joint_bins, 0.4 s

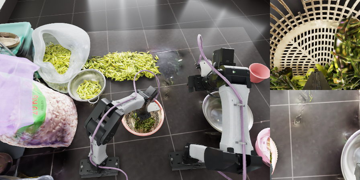R joints -12 75 91 -80 -6 -11, 274 -271 310, 46 0 -89, 1 -100 0, 90. L joints -44 110 70 -47 2 27, 249 -18 38, 2 -6 -100, -95 -32 0, 0. Camera -81 35 892, 52 -2 -86, -7 -100 -2

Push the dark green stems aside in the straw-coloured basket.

128 128 128 128 128 128 255 127 128 127 128 128 127 56
